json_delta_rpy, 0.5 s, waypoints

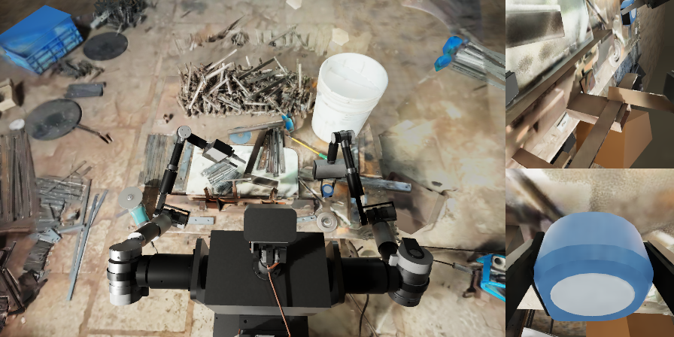R 494 -313 78, -36 -4 -93, 8 -100 1, 52. L 547 117 208, -19 -82 -53, -25 -49 84, 80. Camera -158 24 1364, 51 2 -86, 2 -100 -1

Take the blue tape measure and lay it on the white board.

{"right": {"position": {"x": 40.6, "y": 115.2, "z": 53.8}, "rotation": {"roll": 0.1, "pitch": 0.4, "yaw": -38.6}, "grip": 0.13}, "left": {"position": {"x": 5.4, "y": -43.7, "z": 27.8}, "rotation": {"roll": 18.4, "pitch": -14.7, "yaw": -20.2}, "grip": 0.97}}
